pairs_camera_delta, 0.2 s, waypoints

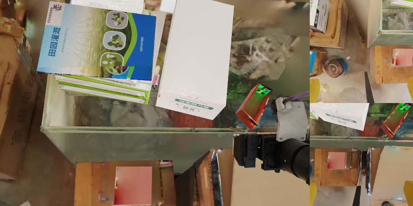R 225 82 592, -14 -10 99, 99 -1 14, 93. L -377 91 511, -13 -11 98, 99 -1 13, 93. Camera 856, 11 -37 -92

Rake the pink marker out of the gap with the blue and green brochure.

L: position x=+13 y=-6 z=+6 rotation rx=+3.0 ry=+3.1 rz=-3.5 grip=-28
